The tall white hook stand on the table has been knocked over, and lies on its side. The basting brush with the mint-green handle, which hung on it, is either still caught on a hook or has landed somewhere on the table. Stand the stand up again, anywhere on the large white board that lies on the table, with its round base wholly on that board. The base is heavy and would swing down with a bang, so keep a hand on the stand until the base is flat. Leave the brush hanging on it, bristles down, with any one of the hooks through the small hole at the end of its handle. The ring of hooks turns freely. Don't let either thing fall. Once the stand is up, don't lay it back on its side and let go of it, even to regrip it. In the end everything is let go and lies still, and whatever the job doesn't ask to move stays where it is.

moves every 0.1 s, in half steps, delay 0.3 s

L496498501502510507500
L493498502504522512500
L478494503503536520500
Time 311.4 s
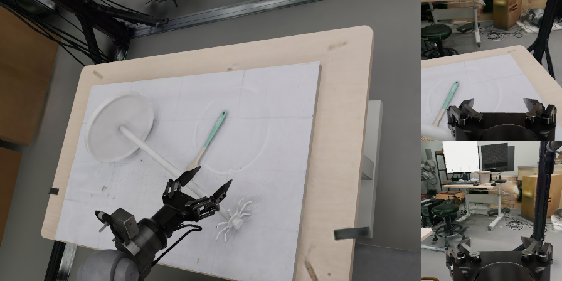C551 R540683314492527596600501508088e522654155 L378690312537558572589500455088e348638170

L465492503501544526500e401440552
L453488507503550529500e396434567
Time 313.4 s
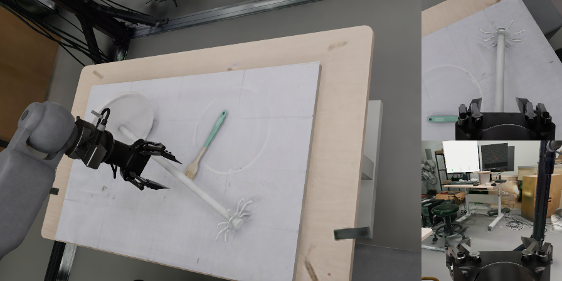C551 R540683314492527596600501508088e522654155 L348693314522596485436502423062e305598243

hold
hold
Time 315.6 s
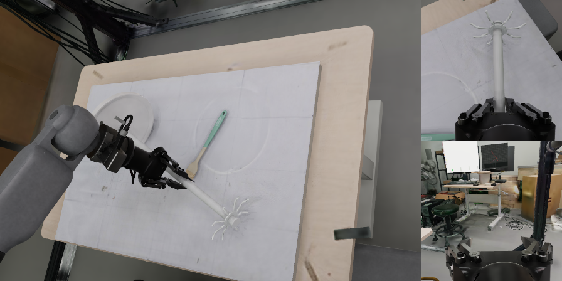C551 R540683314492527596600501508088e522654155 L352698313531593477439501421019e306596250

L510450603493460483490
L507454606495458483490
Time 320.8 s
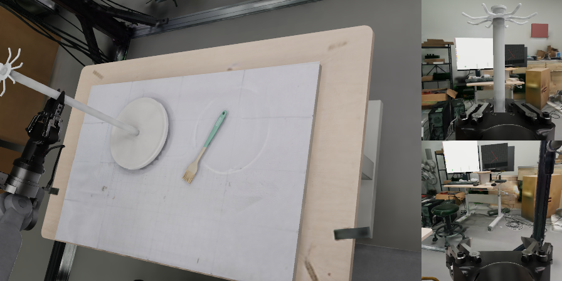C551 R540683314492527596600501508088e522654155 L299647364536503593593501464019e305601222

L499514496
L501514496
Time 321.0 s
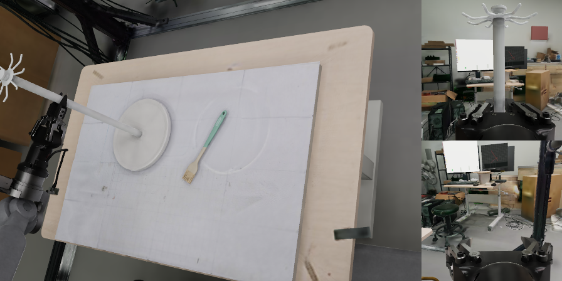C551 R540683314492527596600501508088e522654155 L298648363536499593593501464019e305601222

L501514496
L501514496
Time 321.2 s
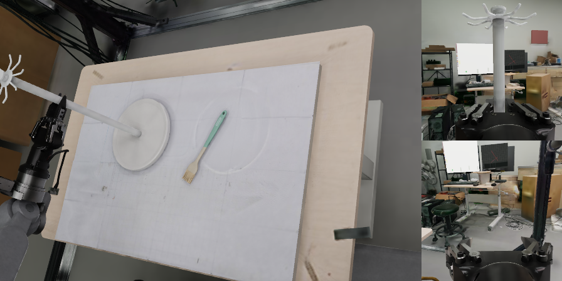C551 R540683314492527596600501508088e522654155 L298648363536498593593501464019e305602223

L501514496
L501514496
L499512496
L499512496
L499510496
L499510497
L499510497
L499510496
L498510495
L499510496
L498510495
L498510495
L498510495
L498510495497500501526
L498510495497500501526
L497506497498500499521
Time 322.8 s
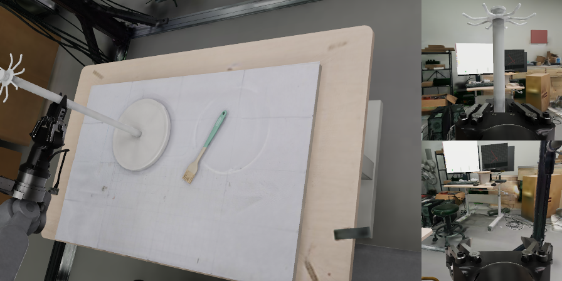C551 R540683314492527596600501508088e522654155 L298648363536498593593501464019e305602223

L499494502500500500506
L501494503
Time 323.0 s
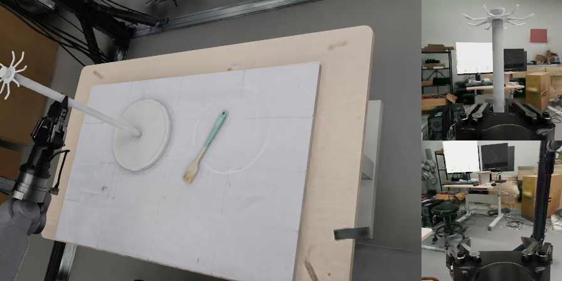C551 R540683314492527596600501508088e522654155 L298650362536500593593501464037e305602223

L501494503
hold
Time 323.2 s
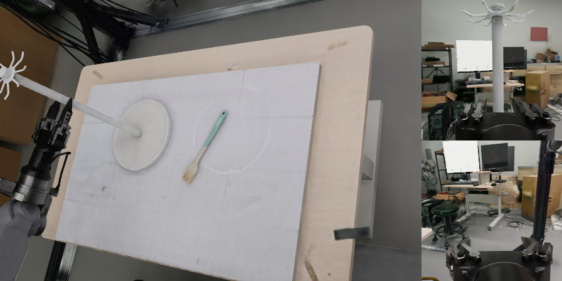C551 R540683314492527596600501508088e522654155 L298650362536501593593501464042e305601223

L496500482
L490504463
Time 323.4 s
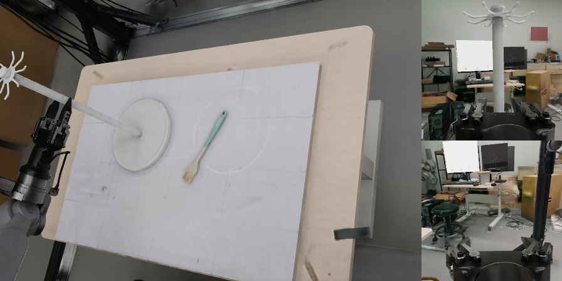C551 R540683314492527596600501508088e522654155 L298650362536501593593501464043e305601223

L495526441
L507544432
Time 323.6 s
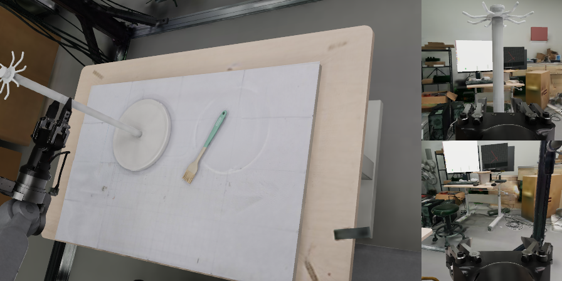C551 R540683314492527596600501508088e522654155 L298649361536500593593501464043e305602221

L541580442493502502500e511530455
L565602459490502505500e513536464
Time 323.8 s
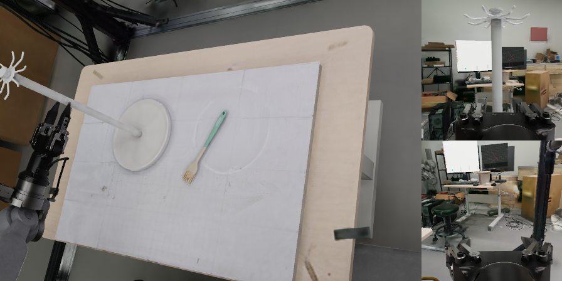C551 R540683314492527596600501508088e522654155 L297651356535500593593502465043e306602218

L589596487488504504500
L599594503483504507500
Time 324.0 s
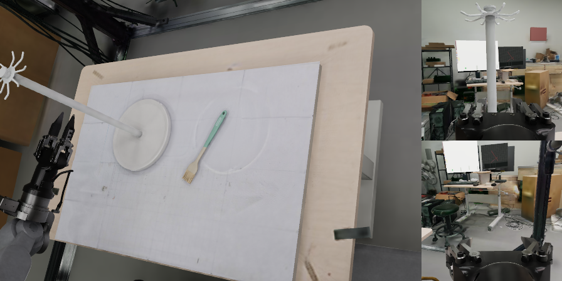C551 R540683314492527596600501508088e522654155 L299659349536503593593502464043e307604214

L609590515478506509500e498506512
L617588518475508510500e496510518
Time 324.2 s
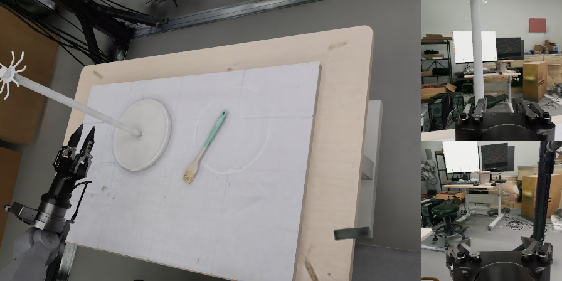C551 R540683314492527596600501508088e522654155 L306670347535508593593502464043e308606212

L617570528473510510500
L624568533467514510500
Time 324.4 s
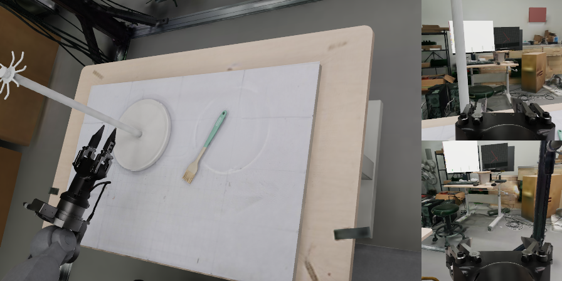C551 R540683314492527596600501508088e522654155 L317680348537518591593503462043e307606213

L630556535461524508500
L629550532456532506500
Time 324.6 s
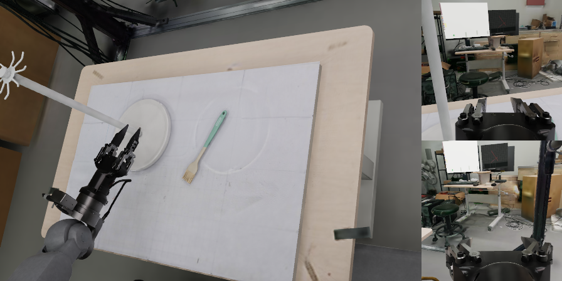C551 R540683314492527596600501508088e522654155 L327689350537528589592503461043e306606217

L608528530458542506500
L592516522458548504500
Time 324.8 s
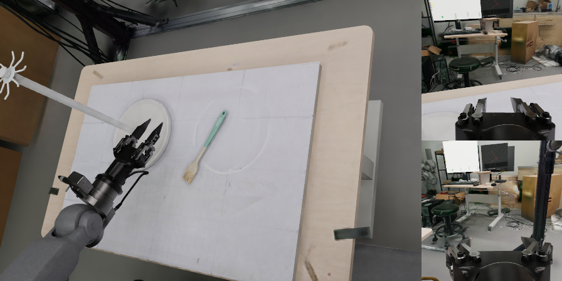C551 R540683314492527596600501508088e522654155 L339696353542541581589499454043e305603226

L554508515458538517495
L537502509460534530495
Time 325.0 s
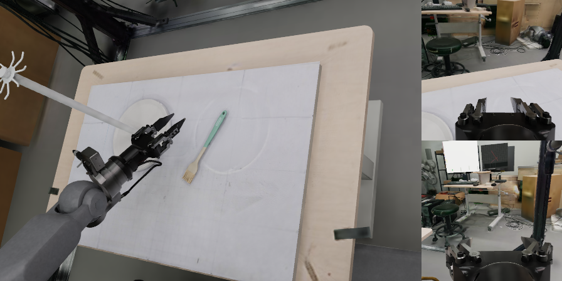C551 R540683314492527596600501508088e522654155 L352699354553554565581491442043e305599238

L527492503463520540495
L516492502466508548500
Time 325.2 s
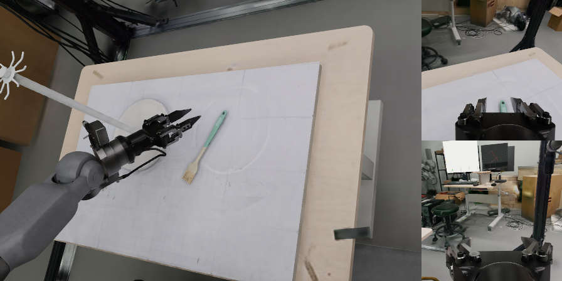C551 R540683314492527596600501508088e522654155 L357702354558567547572484433042e306596249

L516494491468502548500
L511498487469498553500
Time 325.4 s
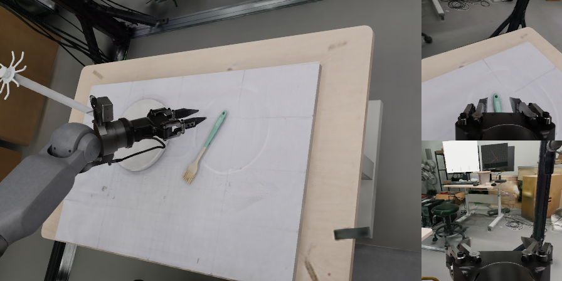C551 R540683314492527596600501508088e522654155 L359702354550581531570484430038e308593256

L506502483470494549500
L483506475469494553500e663328659
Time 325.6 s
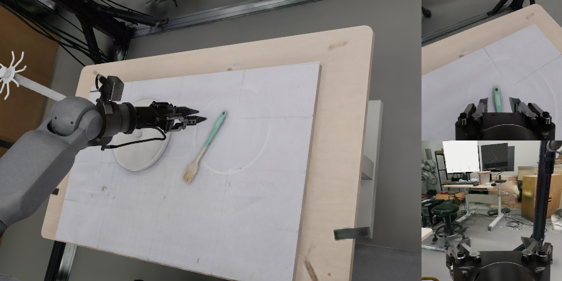C551 R540683314492527596600501508088e522654155 L359702352535592520573487432037e311589264

L466510475474496544500
L472516477478498533500
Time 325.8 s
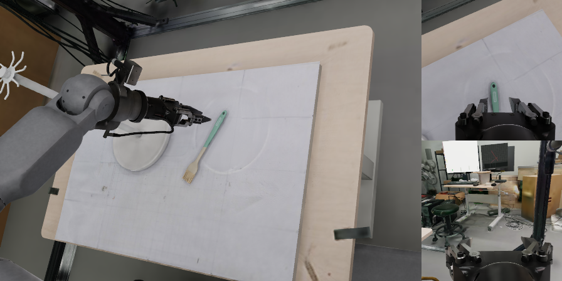C551 R540683314492527596600501508088e522654155 L363703350521597510576491436037e321576278

L476520477481496525500e613466571
L481518481484498522500e609478564
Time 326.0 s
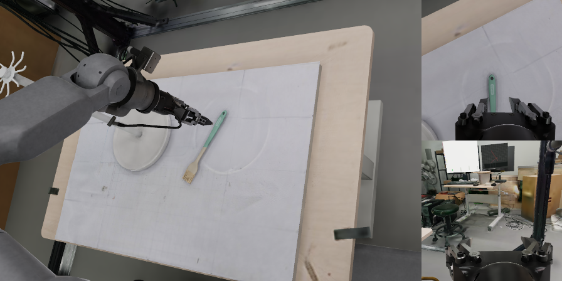C551 R540683314492527596600501508088e522654155 L361703348505600501578497438037e334564290

L484510490492500512500
L491504497498502506500
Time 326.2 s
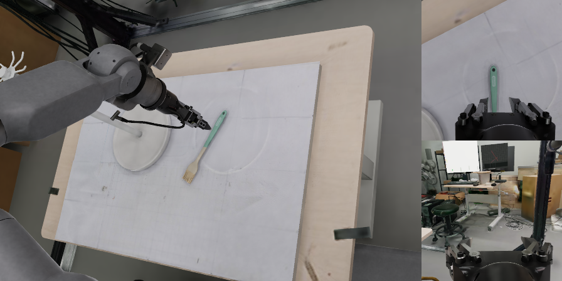C551 R540683314492527596600501508088e522654155 L359705345497600494580499440037e346560298

L496500501
hold
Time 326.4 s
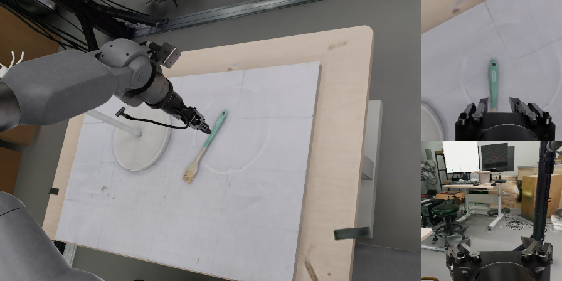C551 R540683314492527596600501508088e522654155 L358706344492599490580500440037e353559302

hold
hold
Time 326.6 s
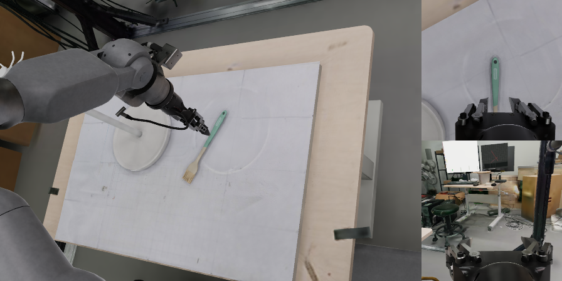C551 R540683314492527596600501508088e522654155 L357706344492599490580501440037e354559302

hold
hold
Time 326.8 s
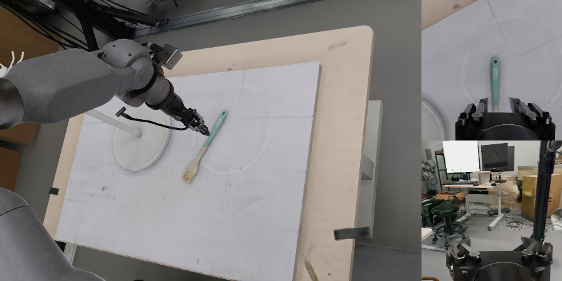C551 R540683314492527596600501508088e522654155 L357706344491599490580501439037e354559303

hold
L499520504
L495542507
L493548502498502499491e537526532
L494542498498502499491e548520532
L490528499499500504492
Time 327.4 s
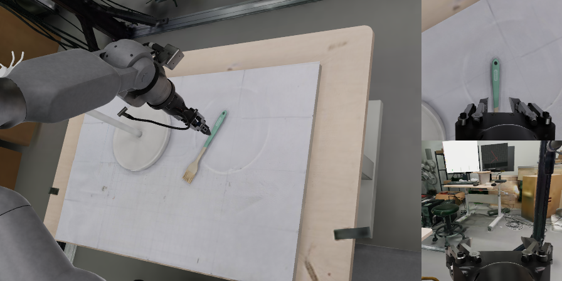C551 R540683314492527596600501508088e522654155 L357710345491599491579501439037e355561304

L491522495
L496512499500500500471e524504511
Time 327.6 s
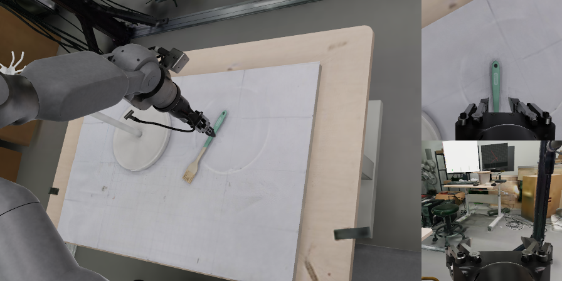C551 R540683314492527596600501508088e522654155 L357714345492599491579500438030e358563307

L498504499500500500473e523498508
L494500500499500502483
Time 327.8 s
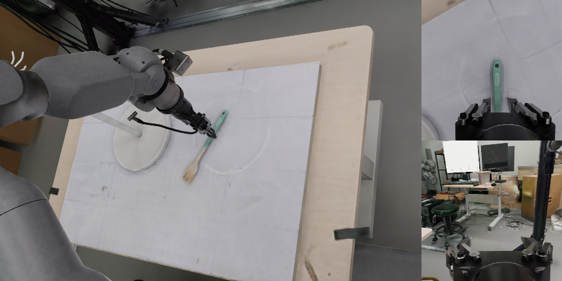C551 R540683314492527596600501508088e522654155 L356716344491599490579501439027e361564309

L496500501500500500488
L497500501500500500488
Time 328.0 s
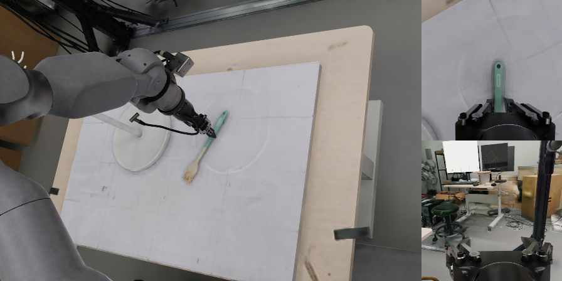C551 R540683314492527596600501508088e522654155 L357717344492599490579501439012e363564309

L498502499500500500488
hold
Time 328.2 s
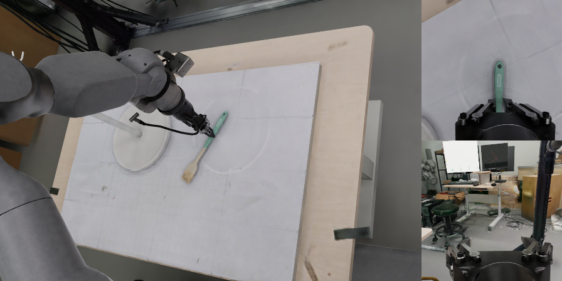C551 R540683314492527596600501508088e522654155 L356717344491599490579501439012e363564309

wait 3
L496480501
L493458502
L479430505511494498490e501434466
L466416505521490495490e487416447
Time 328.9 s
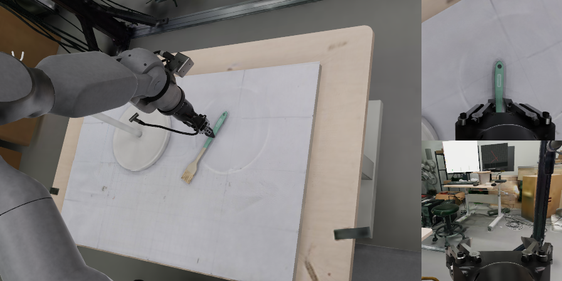C551 R540683314492527596600501508088e522654155 L356716344491599490579501438012e363563309

L437404497528486493490
L425402497534482487490
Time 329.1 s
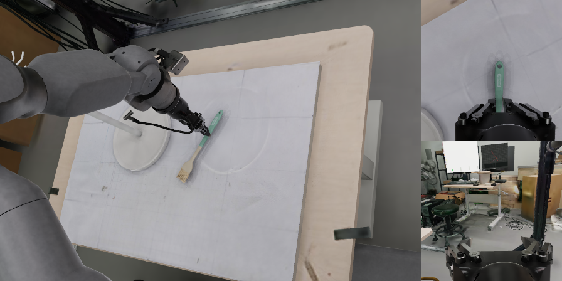C551 R540683314492527596600501508088e522654155 L355710345493600493580501440012e363557306

L415404489539478486490
L415406487541478487490
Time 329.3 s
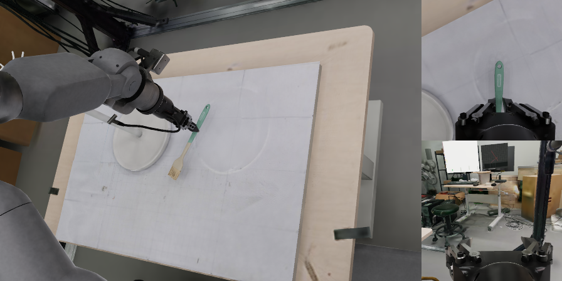C551 R540683314492527596600501508088e522654155 L349701346495600503582506443012e358549298

L421406478541478487490
L419406476541478485490
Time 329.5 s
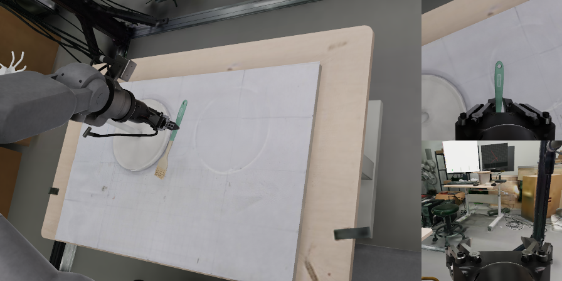C551 R540683314492527596600501508088e522654155 L340691346499599517586509451012e350542286

L426402470541478485490e458466354
L427400466541478487490e474472357
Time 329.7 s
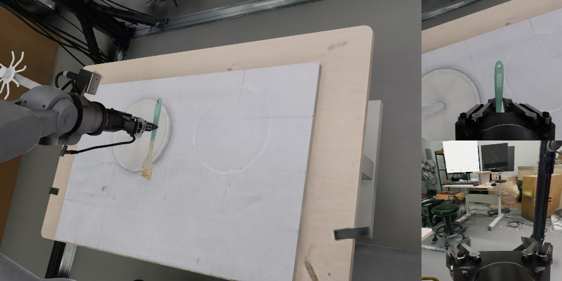C551 R540683314492527596600501508088e522654155 L332682345502595531590512458012e343536273

L436396465541478487490
L435396462539480486490
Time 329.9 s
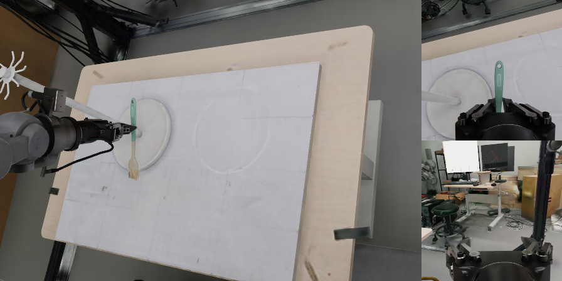C551 R540683314492527596600501508088e522654155 L324673342504589545594513467012e339533259

L439390462539480486490
L442390460538478488490
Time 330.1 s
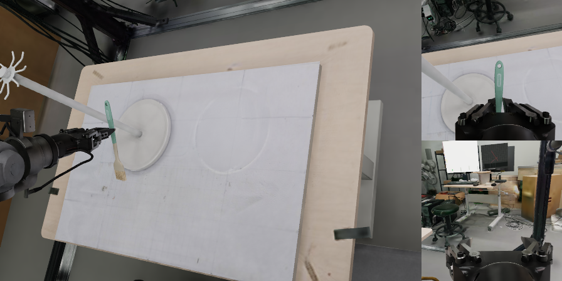C551 R540683314492527596600501508088e522654155 L318663340504581558596512476012e337530246

L447390464538480488490
L452392468538480488490
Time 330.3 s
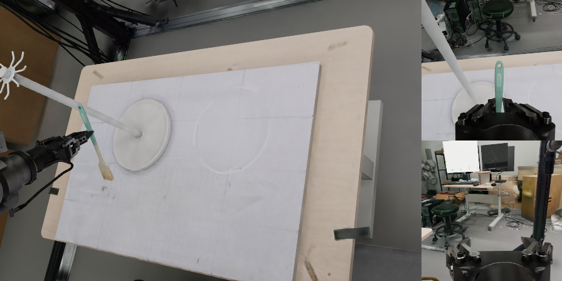C551 R540683314492527596600501508088e522654155 L311652336504572569598510484012e339528235

L457406485537480490490
L466420501536482489490
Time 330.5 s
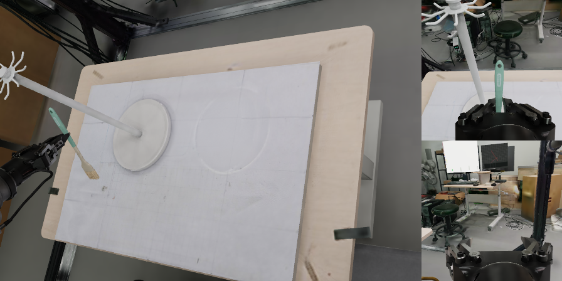C551 R540683314492527596600501508088e522654155 L306641333502562578599508492012e341527225

L480460521524488492490
L487486536515494495490
